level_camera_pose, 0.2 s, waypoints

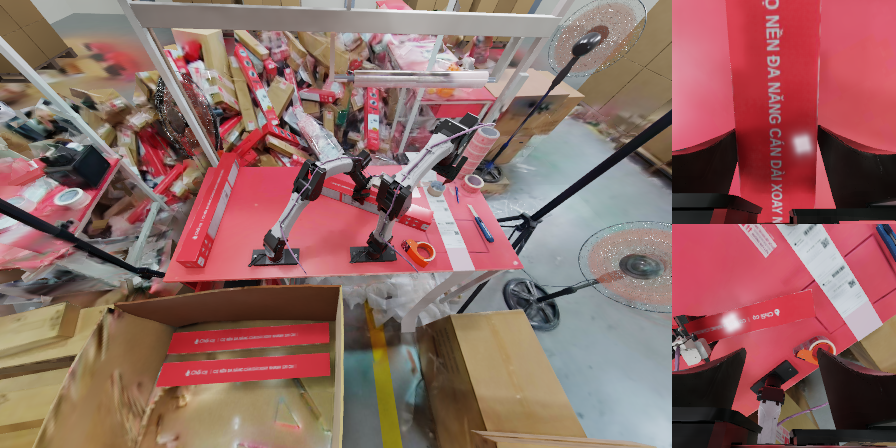R 403 577 618, 31 86 40, 79 0 -62, 87. L 184 839 731, 60 77 -22, -41 7 -91, 87. Camera 902, 3 83 55, 100 -3 0
R601644404531586540579500438087 L546710433560577478459507409087

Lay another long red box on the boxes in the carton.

R601644405531586540579500438087 L546711434559576473459500409087
